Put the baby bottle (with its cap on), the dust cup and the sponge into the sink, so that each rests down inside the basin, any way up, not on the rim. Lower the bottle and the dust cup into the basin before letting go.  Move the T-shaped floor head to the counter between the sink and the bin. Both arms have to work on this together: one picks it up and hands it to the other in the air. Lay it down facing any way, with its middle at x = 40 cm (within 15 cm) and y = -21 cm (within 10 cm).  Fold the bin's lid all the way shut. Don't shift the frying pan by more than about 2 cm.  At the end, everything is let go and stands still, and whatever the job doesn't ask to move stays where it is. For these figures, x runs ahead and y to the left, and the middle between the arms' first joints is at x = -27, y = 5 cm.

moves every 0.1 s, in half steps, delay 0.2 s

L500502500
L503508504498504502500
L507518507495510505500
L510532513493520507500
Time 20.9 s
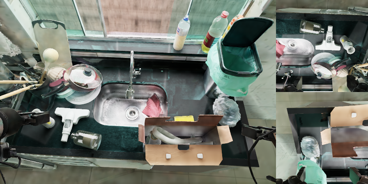C562 R594641291504588547400501508087 L414639303502587550400501503088

L516548518491528511500
L519562523488536515500
L523576527488542517500
L524588529486550518500
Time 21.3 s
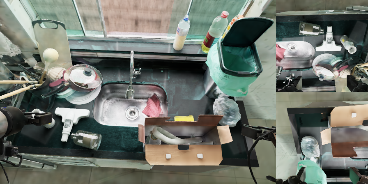C562 R594641291504588547400501508087 L415642304503588548400499509088

L526600530484556518500
L528610530481562520500
L529620528482568518500
L529628526482572518500
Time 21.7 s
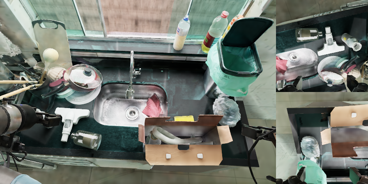C562 R594641291504588547400501508087 L418652307505591541405492530088

L527634522482576516500
L526640517482580514500
L525642511480582512500
L523644507483584508500
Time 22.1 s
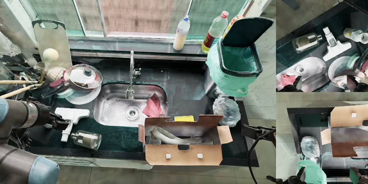C562 R594641291504588547400501508087 L422667311509594532419489557088

L522646501483584506500
L519644494486584502500
L517642490486582500500
L516636484488580496500
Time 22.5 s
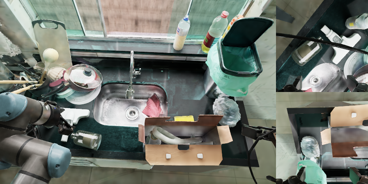C562 R594641291504588547400501508087 L425685312514597520444491582088

L515630480489578494500
L513624475491574491500
L512616473493570491500
L510606473493564489500
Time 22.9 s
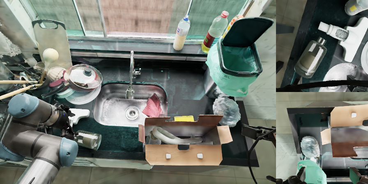C562 R594641291504588547400501508087 L427701310520598509475496597088

L510596471495560489500
L508584473496552487500
L507574475498546488500
L505560476497538490500
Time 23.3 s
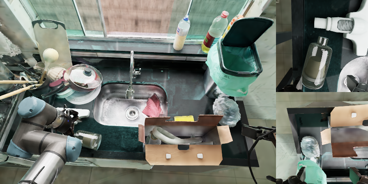C562 R594641291504588547400501508087 L428714307525597500502499600088

L505548480499530492500
L502534486499522494500
L501522490501514496500
L501514494500508498500
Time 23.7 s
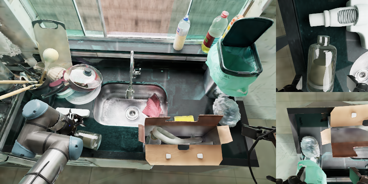C562 R594641291504588547400501508087 L429721304529596495518500598088

L500508498
L500504498
hold
hold
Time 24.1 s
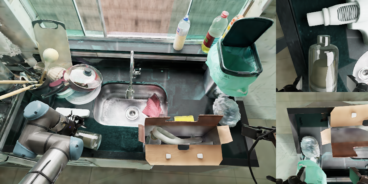C562 R594641291504588547400501508087 L429724303530595493524500597088

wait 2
L498512502
L496522503
L492534503
L494530503
L494534501
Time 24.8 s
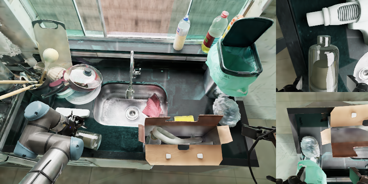C562 R594641291504588547400501508087 L429725303530595493524500597088

L496536501
L498542502
L498546500
L500548500
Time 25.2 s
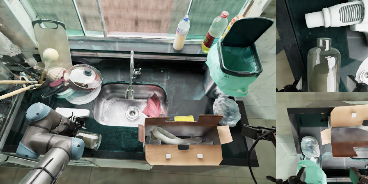C562 R594641291504588547400501508087 L428729304530595493524500597088

L500548500
L500538500
L500530500
L500522500
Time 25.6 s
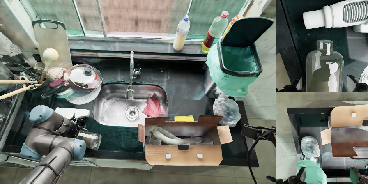C562 R594641291504588547400501508087 L428735304530595493524500597088

L500514500500500500460
L500508500500500500460
L500504500500500500460
hold
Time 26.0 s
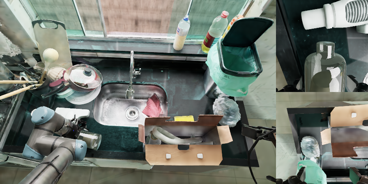C562 R594641291504588547400501508087 L428738304530595493524500597088

L500500500500500500460
L500500500500500500460
L500478500500500500460
L500454502
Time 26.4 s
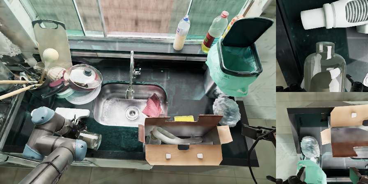C562 R594641291504588547400501508087 L428738304530595493524499597077

L520426521500498500490
L539402545500496500490
L560392566500494500490
L576388580500492500490
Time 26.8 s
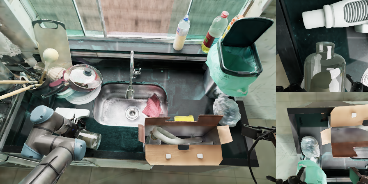C562 R594641291504588547400501508087 L428736304530595493524500597077

L576396580500492500490
L575406578500492500490
L555432558500494500490
L538454537
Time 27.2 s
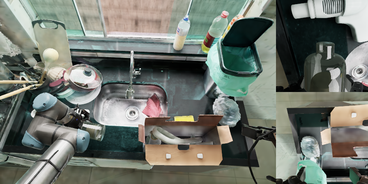C562 R594641291504588547400501508087 L436722313530595494521500598077

L521474521
L511486509
L505492505
L504494502
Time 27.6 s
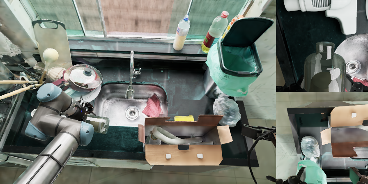C562 R594641291504588547400501508087 L441716318530595494519500598077

L502496502
hold
hold
hold
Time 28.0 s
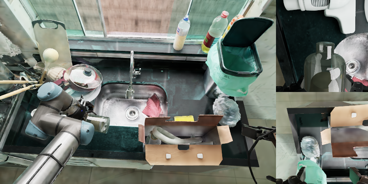C562 R594641291504588547400501508087 L442715319530595494519500598077

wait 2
L505506509
L518526531500498500490
L540556564500494500490
L564594599500492500490
L588634628500490500490
L609674643500488500490
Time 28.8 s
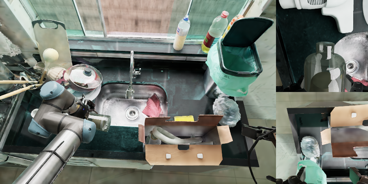C562 R594641291504588547400501508087 L444718322530595494518500598077

L590646614500490500490
L599672612500490500490
L602690602500488500490
L609714595500488500490
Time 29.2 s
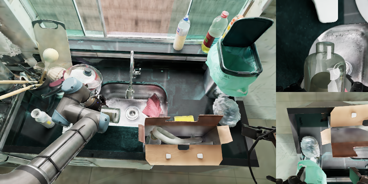C562 R594641291504588547400501508087 L455734338530595496513500599077

L586672570500490500490
L579672557500490500490
L567652541500492500490
L555626529500494500490
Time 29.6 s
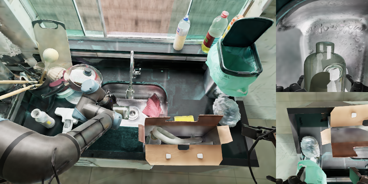C562 R594641291504588547400501508087 L467757349530595497509500600077

L538590517
L523556509
L512532504
L506516503
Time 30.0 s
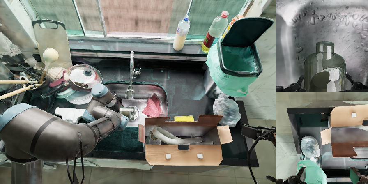C562 R594641291504588547400501508087 L473772353530595498506500600077

L502510500
L500504500
hold
hold
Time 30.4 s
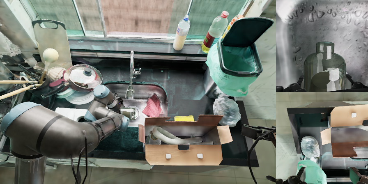C562 R594641291504588547400501508087 L474775353530595498506500600077

hold
hold
L500498500500500500514
L500498500500500500511
L500498500500500500511
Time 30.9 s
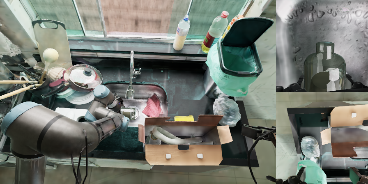C562 R594641291504588547400501508087 L475775353530595498506500600077

L500496500500500500511
L500472500500500500510
L500446500
L486408496500498500500
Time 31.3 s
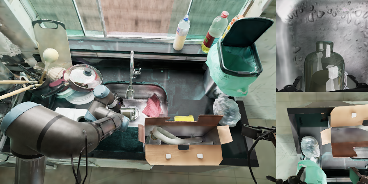C562 R594641291504588547400501508087 L475775353530595498506500600088

L473378492500496502500
L438372484499490504500
L408372476499486508500
L383380471499482510500
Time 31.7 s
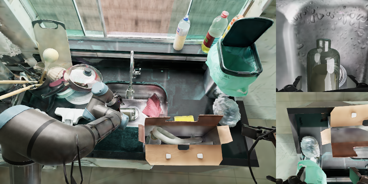C562 R594641291504588547400501508087 L473765353530595498505500600088

L367386467496480512500
L359390464496480512500
L356392463496480512500
L389418470499484510500
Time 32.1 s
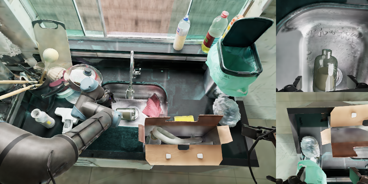C562 R594641291504588547400501508087 L461750350527596500499501600088

L389418470499484510500
L385416469499484510500
L375408468496482512500
L363402466496480512500
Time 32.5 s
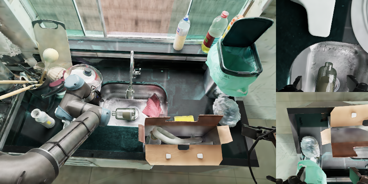C562 R594641291504588547400501508087 L446738346523597501491501600088

L359398464496480512500
L357394465498478512500
L367400467498480512500
L379408470498482512500
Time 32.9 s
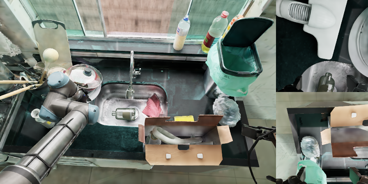C562 R594641291504588547400501508087 L430727342518598501483502599088

L412434479499488508500
L441458486499492506500
L467476494
L484490498
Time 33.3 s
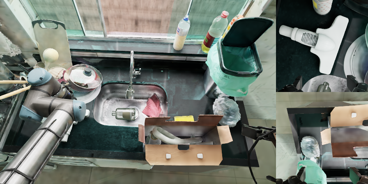C562 R594641291504588547400501508087 L416716339513599502476502597088

L492496499
L496498501
hold
hold
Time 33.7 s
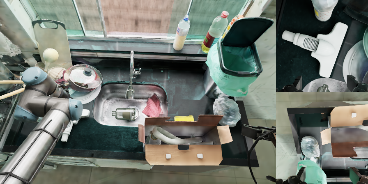C562 R594641291504588547400501508087 L413714338512599502475502597088

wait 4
L448486493499492504500
L334450473498476514500
L226414438495460524500
L250418439495464522500
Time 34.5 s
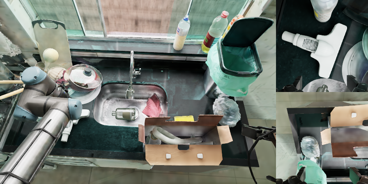C562 R594641291504588547400501508087 L411713338512599502474501596088

L309436449496472516500
L338442443496476514500
L394460460497484510500
L427472470497490506500
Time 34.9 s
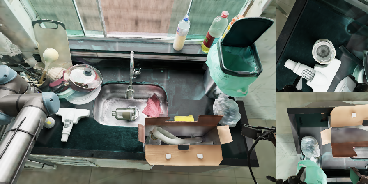C562 R594641291504588547400501508087 L383705332503600501460500592088

L458482482499494504500
L479490489
L491494495
L496496498
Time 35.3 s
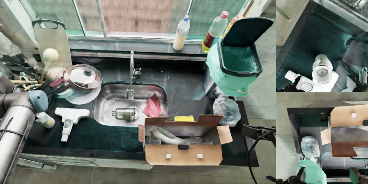C562 R594641291504588547400501508087 L373701328500600500455500590088

hold
hold
hold
hold
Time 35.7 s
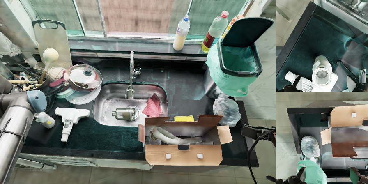C562 R594641291504588547400501508087 L372700328500600500455499589088

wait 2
L500514498500500500491
L498524498498500500491
L498536498500500500491
L496544498
L496538498
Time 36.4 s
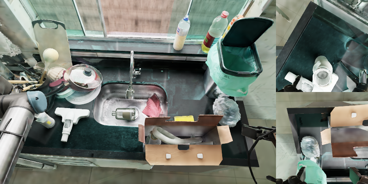C562 R594641291504588547400501508087 L372701328500600500455500589084

L496540499
L498542500
L498544500
L498548500
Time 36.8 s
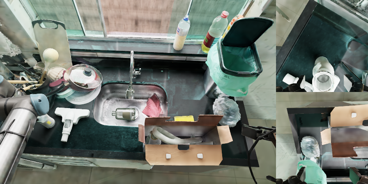C562 R594641291504588547400501508087 L372705327500600500455500589078

L498550500
L498550500
L500550500
L500548500
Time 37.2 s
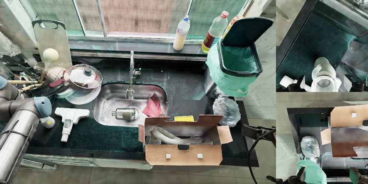C562 R594641291504588547400501508087 L372711327500600500455499589078

L500540500
L500532502
L500522502498500500460
L500514502498500500460
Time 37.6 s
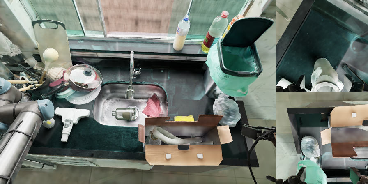C562 R594641291504588547400501508087 L372717327500600500455499589078

L500508500498500500460
L500504500
L500500502500500500460
L500500502500500500460
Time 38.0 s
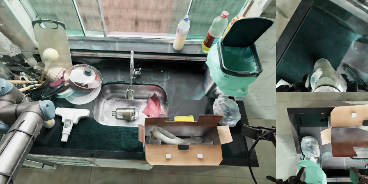C562 R594641291504588547400501508087 L372719327500600500455500589060

L502472502500500500460
L504444502500500500460
L539414513
L571392525
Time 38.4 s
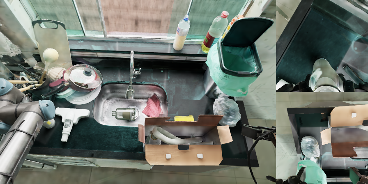C562 R594641291504588547400501508087 L372718327500600500455500589055

L604384536
L628380543
L604406536
L610406536
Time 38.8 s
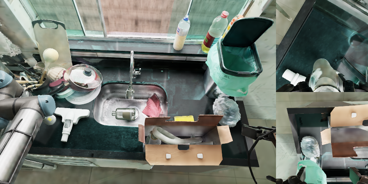C562 R594641291504588547400501508087 L377709329500600499455500589055

L616404537
L628396543
L639388546
L610412536
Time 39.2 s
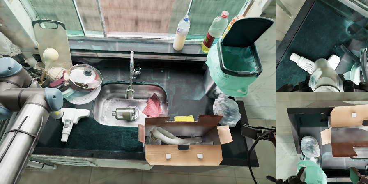C562 R594641291504588547400501508087 L390697334500600499455500589055

L612410537
L616406537
L628398541
L639392546
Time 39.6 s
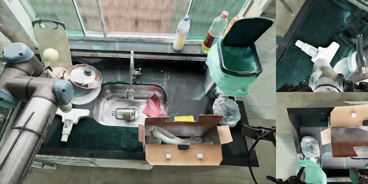C562 R594641291504588547400501508087 L407684339499600500455500589055

L610416534
L601422533
L593428530
L570444523
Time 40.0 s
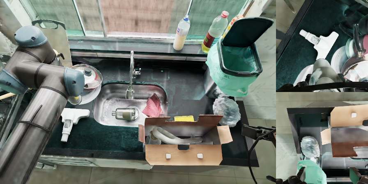C562 R594641291504588547400501508087 L422673344499600500455500589055

L550460517
L529476510
L516488504
L508494503
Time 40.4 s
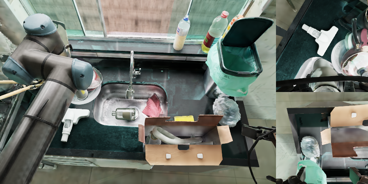C562 R594641291504588547400501508087 L430666347499600500455500589055

L504498501
hold
hold
hold
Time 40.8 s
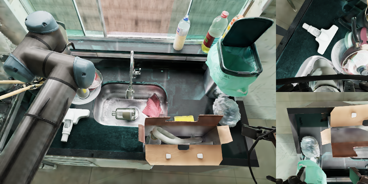C562 R594641291504588547400501508087 L432664347500600500455500589055

hold
L503514508
L520550535
L544602568
L572668602
L598732628
L583698604
